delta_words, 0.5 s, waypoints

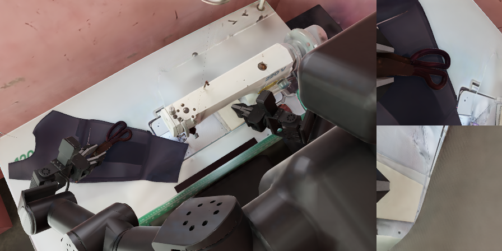R 167 890 335, -68 55 49, 59 0 81, 0. L -306 914 186, 44 71 55, 78 0 -62, 34. Camera 939, 0 96 29, 100 0 0

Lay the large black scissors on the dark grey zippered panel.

R left 7 down 20 away 9 tipaway 0 L left 4 up 9 near 1 tipaway 0 open 18
